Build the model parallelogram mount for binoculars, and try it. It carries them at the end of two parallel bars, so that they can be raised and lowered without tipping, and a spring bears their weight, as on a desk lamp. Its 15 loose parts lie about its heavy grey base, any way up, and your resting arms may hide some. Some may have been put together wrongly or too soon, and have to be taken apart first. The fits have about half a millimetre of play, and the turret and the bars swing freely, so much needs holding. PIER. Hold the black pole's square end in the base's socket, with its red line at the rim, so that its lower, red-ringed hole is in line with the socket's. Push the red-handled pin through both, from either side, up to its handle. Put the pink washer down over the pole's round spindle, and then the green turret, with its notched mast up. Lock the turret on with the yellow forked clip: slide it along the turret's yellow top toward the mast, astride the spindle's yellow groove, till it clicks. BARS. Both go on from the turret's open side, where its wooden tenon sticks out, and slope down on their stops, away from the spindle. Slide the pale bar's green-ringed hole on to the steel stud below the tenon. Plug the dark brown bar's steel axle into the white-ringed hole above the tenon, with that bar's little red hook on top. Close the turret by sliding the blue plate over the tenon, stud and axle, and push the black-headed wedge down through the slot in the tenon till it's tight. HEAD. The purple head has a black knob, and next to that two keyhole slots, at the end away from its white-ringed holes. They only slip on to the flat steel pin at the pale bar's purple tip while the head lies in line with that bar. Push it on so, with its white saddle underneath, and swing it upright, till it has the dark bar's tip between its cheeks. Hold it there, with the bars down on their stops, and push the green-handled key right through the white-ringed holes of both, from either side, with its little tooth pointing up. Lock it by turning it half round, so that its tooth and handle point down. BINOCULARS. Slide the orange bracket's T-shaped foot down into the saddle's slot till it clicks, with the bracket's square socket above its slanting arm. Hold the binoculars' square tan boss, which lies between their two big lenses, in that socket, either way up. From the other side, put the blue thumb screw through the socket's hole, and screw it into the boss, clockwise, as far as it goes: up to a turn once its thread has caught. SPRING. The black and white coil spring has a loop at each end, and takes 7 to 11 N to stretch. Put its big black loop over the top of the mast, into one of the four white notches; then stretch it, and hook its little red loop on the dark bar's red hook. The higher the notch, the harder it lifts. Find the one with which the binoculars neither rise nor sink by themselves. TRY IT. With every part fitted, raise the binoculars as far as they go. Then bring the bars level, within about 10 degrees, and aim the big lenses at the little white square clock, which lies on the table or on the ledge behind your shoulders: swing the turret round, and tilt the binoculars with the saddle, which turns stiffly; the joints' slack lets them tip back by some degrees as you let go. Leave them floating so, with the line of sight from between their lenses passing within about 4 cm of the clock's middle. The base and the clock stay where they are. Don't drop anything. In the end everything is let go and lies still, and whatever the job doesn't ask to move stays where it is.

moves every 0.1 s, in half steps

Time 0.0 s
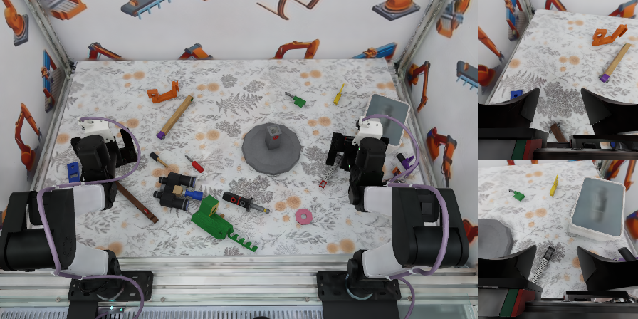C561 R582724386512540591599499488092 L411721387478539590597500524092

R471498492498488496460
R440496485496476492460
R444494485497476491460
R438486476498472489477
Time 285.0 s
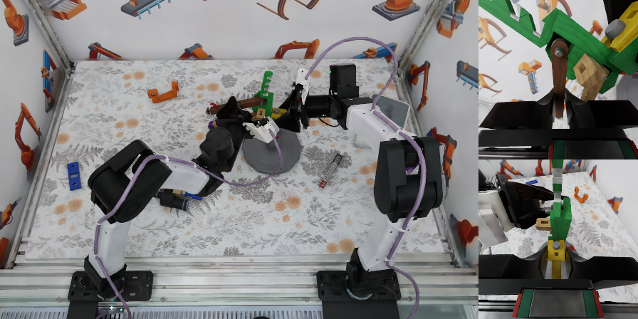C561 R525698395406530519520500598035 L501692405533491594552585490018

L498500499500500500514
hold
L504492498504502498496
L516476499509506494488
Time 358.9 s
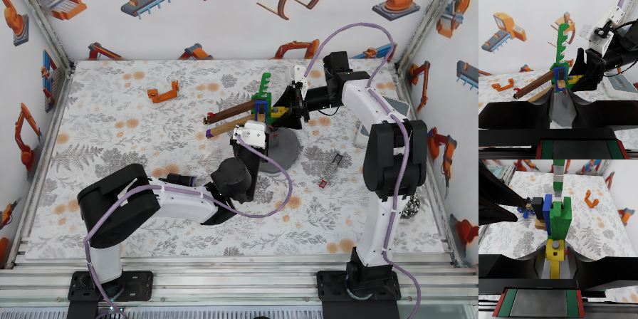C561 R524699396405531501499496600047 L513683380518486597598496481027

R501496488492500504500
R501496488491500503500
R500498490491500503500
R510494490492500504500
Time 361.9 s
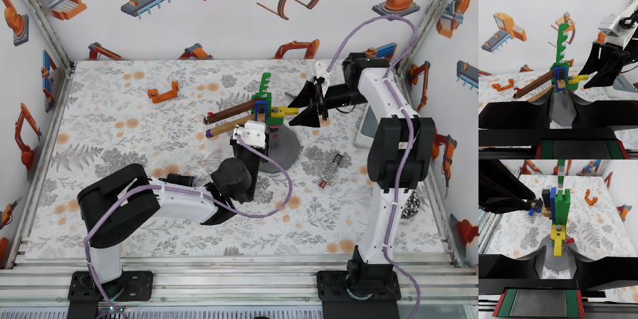C561 R535695395404529499499499600047 L513683380518486597598496481027

R540546501499502494494
R542546503497502493500
R553554501496502488500
R559558495494500481500
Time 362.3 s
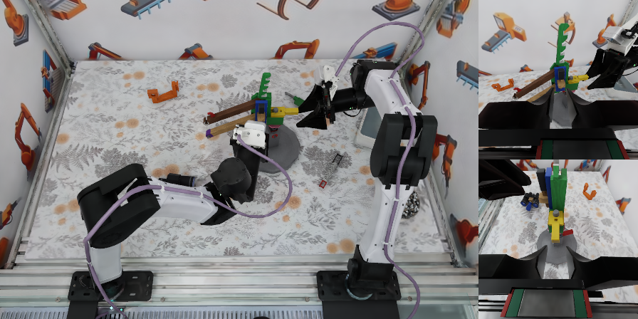C561 R542700396405530501501500600042 L513683380518486597598496481027

R569566495493500475500
R556554493493500478500
R563548490490502469500
R570542488487504459500
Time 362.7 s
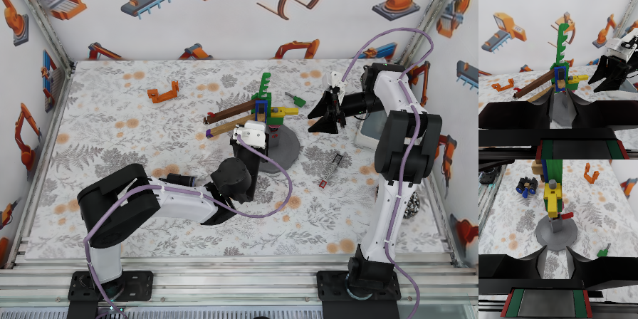C561 R551707396408539503504502600042 L513683380518486597598496481027

R561536489486504464500
R567528488484508460500
R571522486482512453500
R573514483479518446500
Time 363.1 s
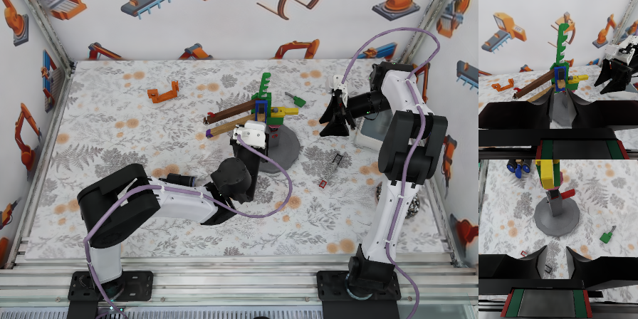C561 R560712395416554503508507599042 L513683380518486597598496481027

R576504482481522443500
R575488487488524440500
R576478489494528439500
R576478489496530439500
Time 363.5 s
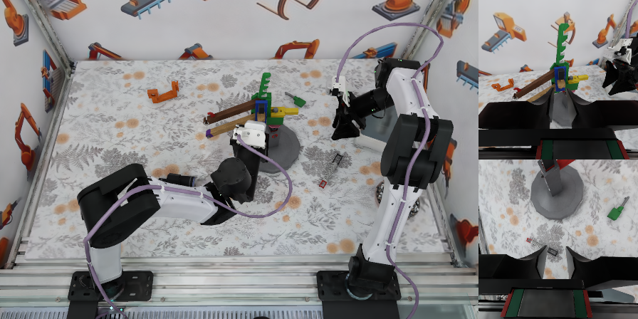C561 R569712393431572504519512597042 L513683380518486597598496481027

R574484488496532439500
R571490486495534441500
R568492486497536442500
R567490488500538441500
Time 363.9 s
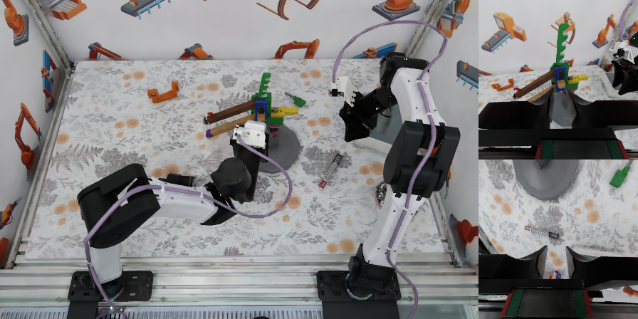C561 R578711390451587509535510593042 L513683380518486597598496481027

R563486490504538442500
R559482492507540441500
R561482494510540441500
R562482495513542443500
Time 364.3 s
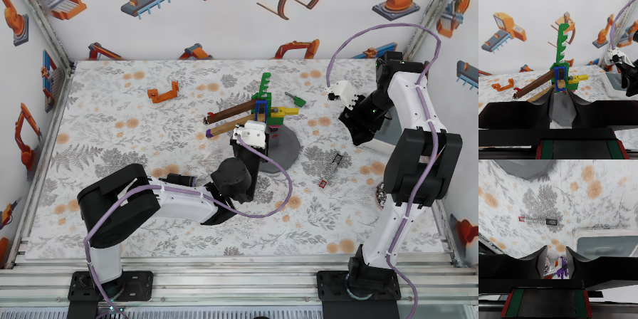C561 R584710387471595512548504587042 L513683380518486597598496481027

R563482493516544443500
R562482495518544442500
R563480497520544443500
R563480497523544443500
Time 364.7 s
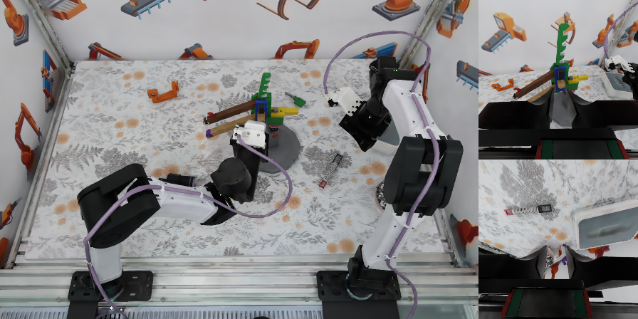C561 R591711382497599514563490577042 L513683380518486597598496481027

R564480499527546443500
R563480497530546443500
R563478500533546442500
R562476502534546444500
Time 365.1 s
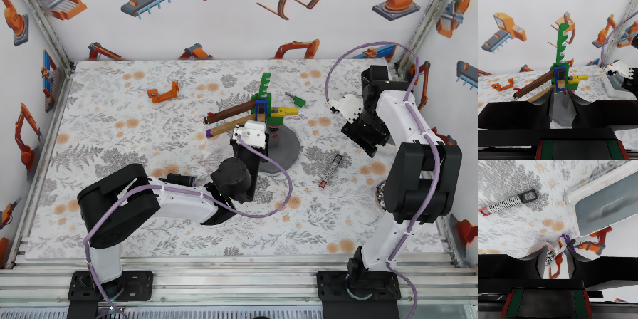C561 R597713378521596516571473565042 L513683380518486597598496481027

R562476502537546443500
R560476501538544446500
R555474502540540450500
R550470506539534454500
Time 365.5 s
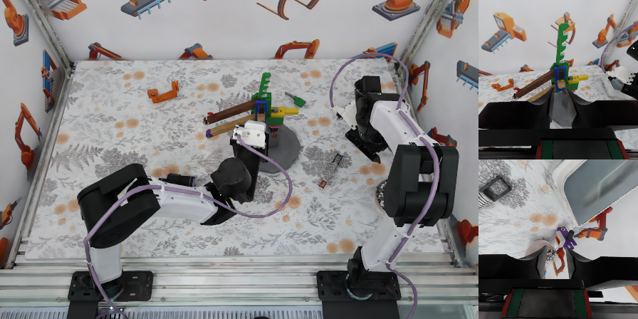C561 R603716375541589517573456552042 L513683380518486597598496481027

R536464511535526464500
R531464515533522467500
R529466511532520469500
R528472505530522467500
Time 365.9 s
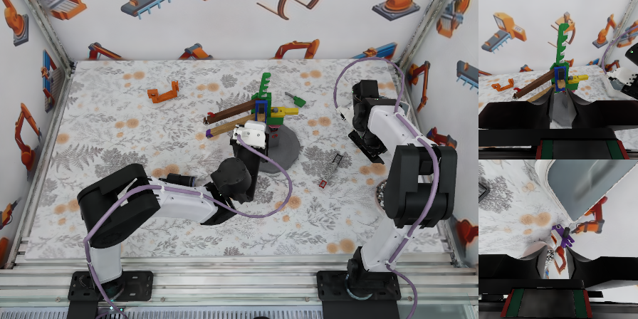C561 R606716375551584519572447544042 L513683380518486597598496481027

R530472502530522467500
R529470503532522469500
R524468507529518472500
R520464509526514477500
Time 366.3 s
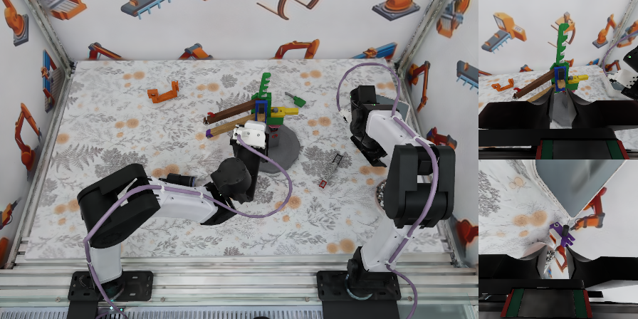C561 R608717374557580518571441538042 L513683380518486597598496481027

R516462511524510480500
R514464512523508482500
R512466511523508482500
R513466509521508483500
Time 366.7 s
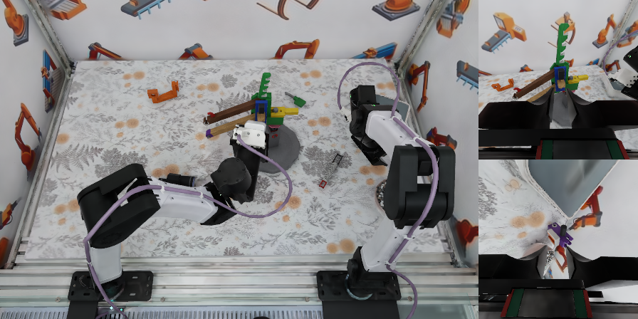C561 R608716374560578520570437535042 L513683380518486597598496481027

R511468508519506484500
R511476505514506488500
R509486501507504490500
R506496499502502494500
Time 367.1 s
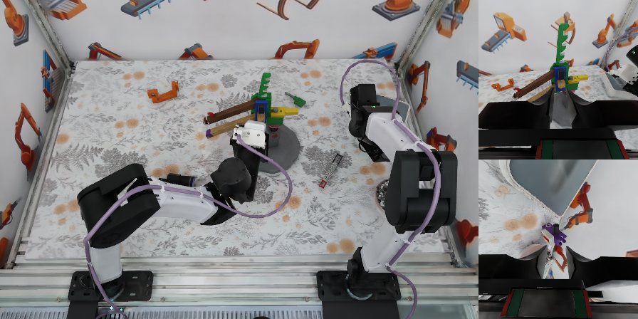C561 R610712375564573524567431528042 L513683380518486597598496481027

hold
hold
hold
hold
R511518505
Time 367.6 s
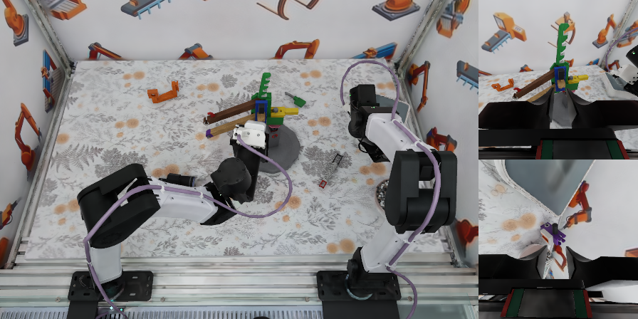C561 R610712375565572524566430527042 L513683380518486597598496481027

R524534512500498500500
R524532512
R526538516
R527540517496496499500
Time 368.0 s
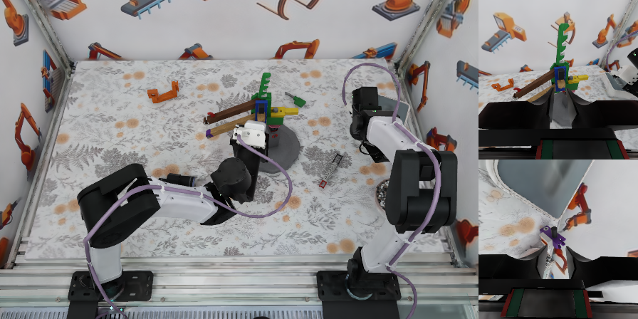C561 R612714377566570527566429524042 L513683380518486597598496481027

R527548517493494500500
R525548513493494500500
R521544512492494501500
R518540513493494503500
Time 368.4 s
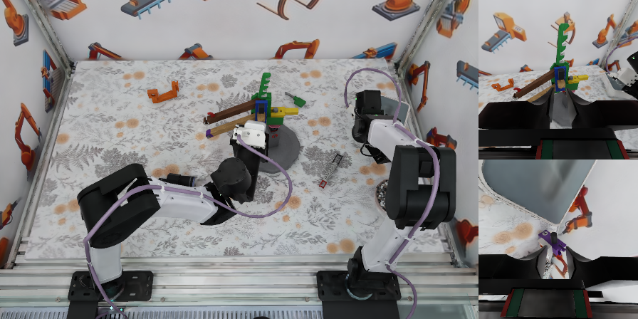C561 R615717378567569528565428525042 L513683380518486597598496481027

R515538510493496503500
R515540506491496503500
R515542506491496503500
R514542505489496505500
